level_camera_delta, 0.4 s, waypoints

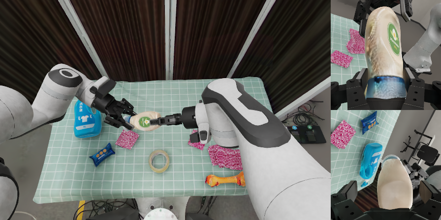R -41 605 239, -90 43 7, -42 -82 -39, 85. L -137 633 250, 81 36 -46, -28 -46 -84, 49. Camera 890, -2 90 43, 100 2 0

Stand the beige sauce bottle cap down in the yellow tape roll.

R485499504502501502501 L500500501501500499460
